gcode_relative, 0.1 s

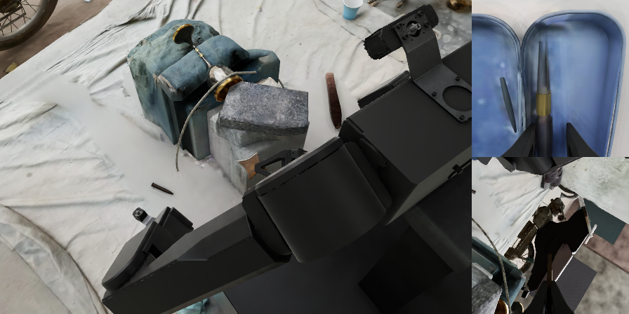R 203 119 382, 67 66 -34, -12 54 83, 3. L 313 322 18, 17 4 -98, 35 -93 2, 24. Camera -128 414 1155, 42 -30 -86, -58 -82 0

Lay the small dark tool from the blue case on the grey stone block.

T1 G91 G1 X0.0 Y0.0 Z0.0 A0.0 B0.0 C0.0 S0.0
T2 G91 G1 X2.4 Y-0.5 Z4.9 A-0.2 B-0.1 C0.2 S24.6
